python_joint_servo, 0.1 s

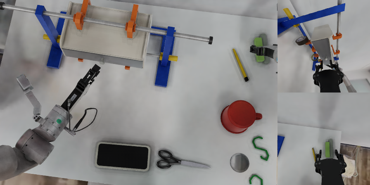R joints 70 47 -88 -66 94 42 -11, 599 -324 54, 49 10 -87, 18 -98 -1, 61. L joints -14 73 66 -118 -142 -27 -27, 421 177 149, 89 -45 -7, -1 -17 99, 32. Camera 129 14 1100, 25 3 -97, 13 -99 0
right.servo_j([1.223, 0.815, -1.537, -1.148, 1.647, 0.725, -0.192])
right.gripper.move(0.061)
left.servo_j([-0.251, 1.273, 1.145, -2.063, -2.470, -0.477, -0.474])
left.gripper.move(0.032)

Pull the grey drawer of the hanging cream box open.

right.servo_j([1.224, 0.817, -1.540, -1.147, 1.648, 0.728, -0.200])
left.servo_j([-0.251, 1.274, 1.144, -2.061, -2.468, -0.473, -0.471])
